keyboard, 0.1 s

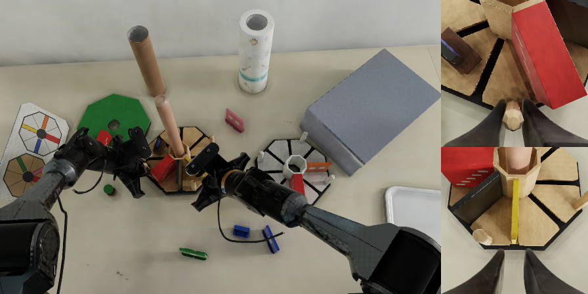R -36 769 246, -39 84 37, 68 0 73, 17. L -204 811 282, 37 91 16, 42 -1 -91, 13. Camera 865, -1 92 39, 100 2 0

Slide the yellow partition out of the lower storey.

R> a5 f9 w5 L> x13
